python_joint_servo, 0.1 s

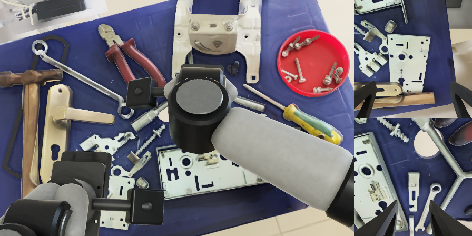R joints -53 6 -69 -79 -16 61 -68, 469 37 62, -1 1 -100, 100 -1 -1, 38. L joints -53 73 -74 -141 -7 58 -57, 308 186 123, 1 1 -100, -100 -1 -1, 89. Camera 292 30 674, 26 7 -96, 5 -100 -6
right.servo_j([-0.929, 0.100, -1.201, -1.371, -0.276, 1.073, -1.194])
right.gripper.move(0.038)
left.servo_j([-0.933, 1.277, -1.300, -2.459, -0.129, 1.017, -0.990])
left.gripper.move(0.089)

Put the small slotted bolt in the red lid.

right.servo_j([-0.915, 0.094, -1.198, -1.353, -0.287, 1.060, -1.182])
